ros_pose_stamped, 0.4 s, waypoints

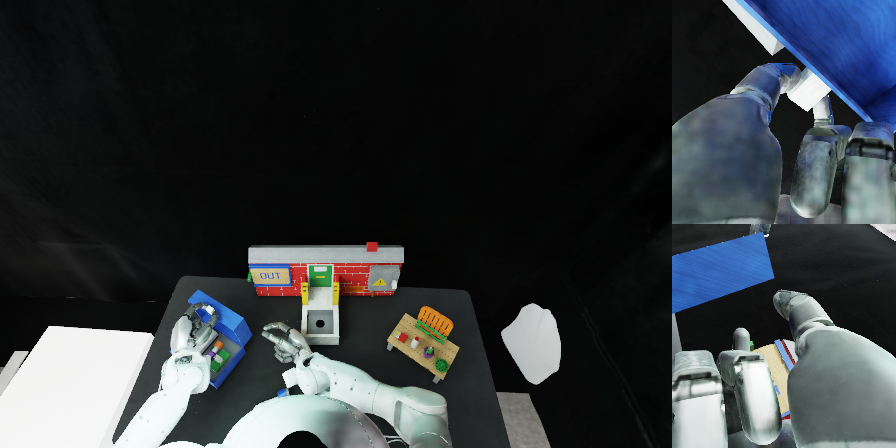R 436 171 146, 13 96 27, -70 -10 71, 37, tips -54 -68 200, -51 -114 199, -26 -72 102, -8 -80 92, 10 -88 83. L 476 344 203, 83 -45 -32, 48 88 1, 21, tips -43 82 191, -43 112 191, -23 77 100, -6 82 91, 13 89 80. Camera -47 -36 1183, 68 -1 -73, 2 -100 3
right_pose: {position: {x: 0.4356, y: 0.1707, z: 0.1458}, orientation: {x: -0.181, y: 0.578, z: 0.720, w: 0.338}}
right_gripper: {position: 0.0365}
right_thumb: {thumb_x: -0.0542, thumb_y: -0.0683, thumb_z: 0.2000}
right_index: {index_x: -0.0510, index_y: -0.1144, index_z: 0.1994}
right_middle: {middle_x: -0.0261, middle_y: -0.0719, middle_z: 0.1024}
right_ring: {ring_x: -0.0082, ring_y: -0.0798, ring_z: 0.0917}
right_little: {little_x: 0.0097, little_y: -0.0876, little_z: 0.0830}
left_pose: {position: {x: 0.4761, y: 0.3442, z: 0.2028}, orientation: {x: 0.202, y: 0.786, z: -0.143, w: 0.567}}
left_gripper: {position: 0.0206}
left_thumb: {thumb_x: -0.0430, thumb_y: 0.0823, thumb_z: 0.1913}
left_index: {index_x: -0.0429, index_y: 0.1117, index_z: 0.1913}
left_middle: {middle_x: -0.0230, middle_y: 0.0771, middle_z: 0.0999}
left_ring: {ring_x: -0.0057, ring_y: 0.0824, ring_z: 0.0906}
left_little: {little_x: 0.0133, little_y: 0.0888, little_z: 0.0800}

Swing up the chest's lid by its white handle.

right_pose: {position: {x: 0.4357, y: 0.1706, z: 0.1459}, orientation: {x: -0.182, y: 0.578, z: 0.720, w: 0.338}}
right_gripper: {position: 0.0382}
right_thumb: {thumb_x: -0.0541, thumb_y: -0.0686, thumb_z: 0.1999}
right_index: {index_x: -0.0508, index_y: -0.1139, index_z: 0.1993}
left_pose: {position: {x: 0.5175, y: 0.3222, z: 0.1977}, orientation: {x: 0.197, y: 0.775, z: -0.148, w: 0.583}}
left_gripper: {position: 0.0128}
left_thumb: {thumb_x: -0.0431, thumb_y: 0.0820, thumb_z: 0.1914}
left_index: {index_x: -0.0430, index_y: 0.1118, index_z: 0.1913}
left_ring: {ring_x: -0.0057, ring_y: 0.0824, ring_z: 0.0905}
